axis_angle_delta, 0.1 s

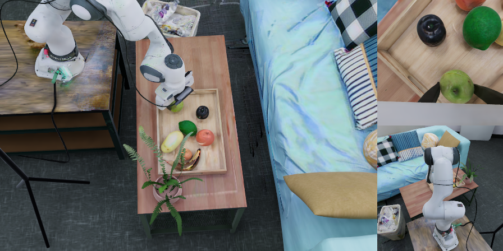R 483 -179 35, 0 1 -100, -70 -71 -1, 69. Camera 529 -1137 1685, 1 46 -89, 100 -1 0

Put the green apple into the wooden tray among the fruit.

position: -0.3 0.0 0.0; rotation: -0.35 0.94 0.00 0.6; gripper: 8.0
